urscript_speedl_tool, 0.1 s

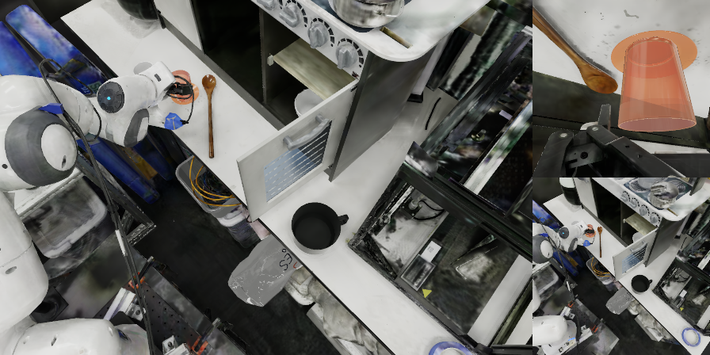R -310 846 748, 19 68 71, -97 2 24, 87. Camera 848, -3 90 44, 100 3 0

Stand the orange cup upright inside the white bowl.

speedl(in_tool([0.014, 0.000, 0.042, 0.00, 0.00, 0.00]), a=5)
rq_move(1)
